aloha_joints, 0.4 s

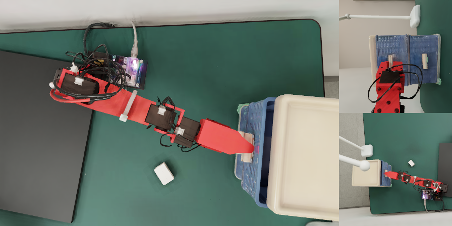R joints -82 22 -5 -11 90, 246 -44 112, 98 -17 -8, -7 3 -100, 8. Camera 167 -31 432, -5 4 -100, 98 17 -5
[-1.426, 0.378, -0.086, -0.200, 1.571, 0.11]

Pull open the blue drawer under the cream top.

[-1.372, -0.005, 0.445, -0.336, 1.571, 0.00]
